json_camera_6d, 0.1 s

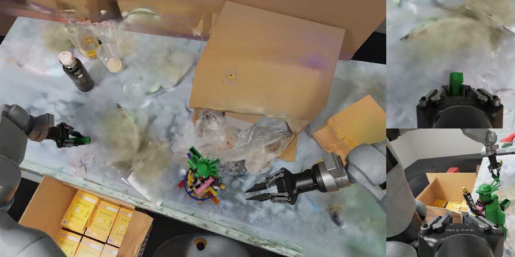R 148 177 804, -86 31 40, -5 -84 54, 17. L -431 47 1183, 43 23 87, 17 93 -33, 27. Camera 1158, 0 -34 -94
{"right": {"position": [0.148, 0.177, 0.804], "rotation": [-0.506, -0.446, -0.738, -0.049, -0.839, 0.541], "gripper": 0.017}, "left": {"position": [-0.431, 0.047, 1.183], "rotation": [0.884, -0.293, -0.364, 0.173, 0.929, -0.327], "gripper": 0.027}}

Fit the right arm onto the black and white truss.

{"right": {"position": [0.148, 0.176, 0.804], "rotation": [-0.506, -0.446, -0.738, -0.049, -0.840, 0.541], "gripper": 0.018}, "left": {"position": [-0.416, 0.045, 1.152], "rotation": [0.879, -0.259, -0.399, 0.137, 0.941, -0.309], "gripper": 0.000}}
